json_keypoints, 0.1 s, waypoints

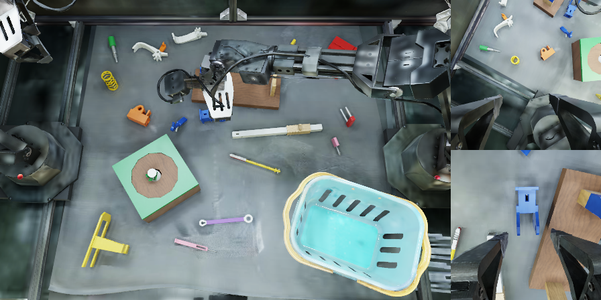R 133 32 65, 0 8 -100, 99 13 1, 48. L 156 362 283, 12 -23 -97, -88 -48 1, 62. Camera -248 -5 862, 32 2 -95, 2 -100 -2
{"right": {"points": [133.5, 22.6, 184.9, 99.9, 27.5, 65.0, 167.0, 36.2, 65.6]}, "left": {"points": [141.7, 390.2, 398.7, 120.0, 342.9, 283.1, 191.7, 381.8, 282.5]}}

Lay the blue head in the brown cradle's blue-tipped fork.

{"right": {"points": [132.1, 22.5, 168.7, 99.2, 28.1, 48.7, 165.6, 35.7, 49.5]}, "left": {"points": [140.4, 391.8, 398.2, 119.3, 344.0, 282.8, 191.0, 383.0, 282.4]}}
